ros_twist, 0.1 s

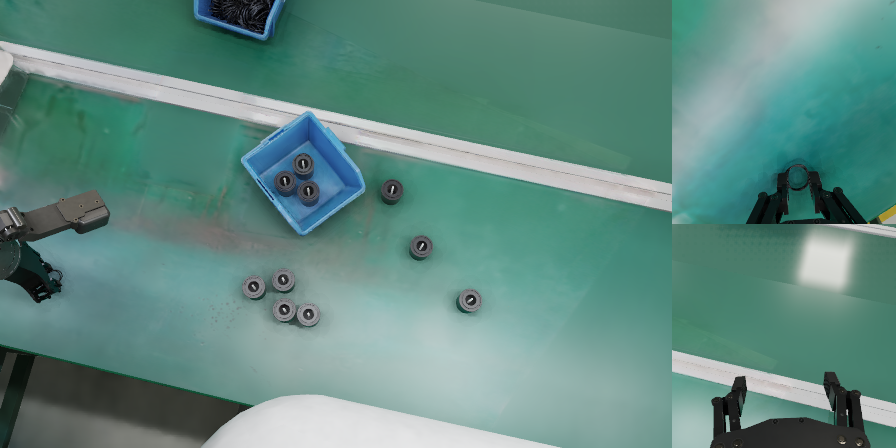R 460 -339 206, 77 19 -60, 26 -96 3, 72. L 198 466 14, 0 0 -100, -69 -72 0, 20. Camera 126 45 903, 25 5 -97, 21 -98 0

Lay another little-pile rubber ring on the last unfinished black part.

right_twist: {linear: {x: 0.000, y: 0.000, z: 0.000}, angular: {x: 0.00, y: 0.00, z: 0.00}}
right_gripper: {position: 0.072}
left_twist: {linear: {x: 0.000, y: 0.000, z: 0.000}, angular: {x: 0.00, y: 0.00, z: 0.00}}
left_gripper: {position: 0.018}
